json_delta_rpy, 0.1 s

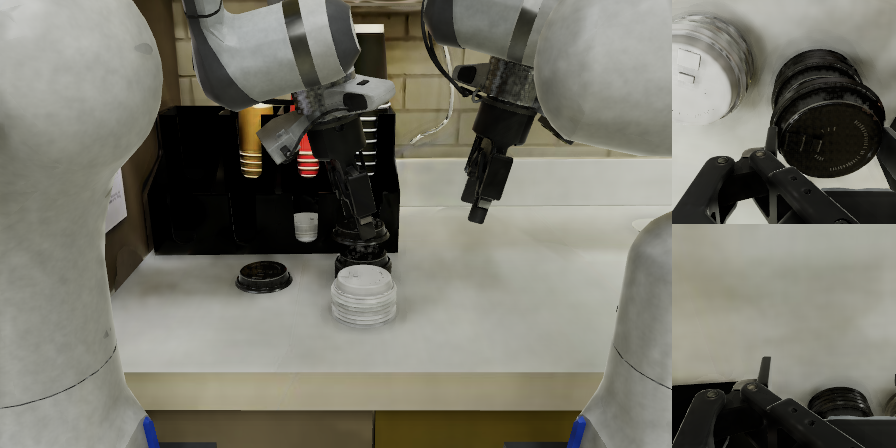R 448 -175 95, 4 24 -97, -100 9 -2, 87. L 423 -10 83, 6 -24 -97, 97 25 0, 73. Camera -322 14 352, 94 1 -34, 1 -100 -1

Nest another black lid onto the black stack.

{"right": {"position": {"x": 0.2, "y": -0.4, "z": 0.0}, "grip": 1.00}, "left": {"position": {"x": 0.1, "y": 0.1, "z": -2.8}, "grip": 0.38}}
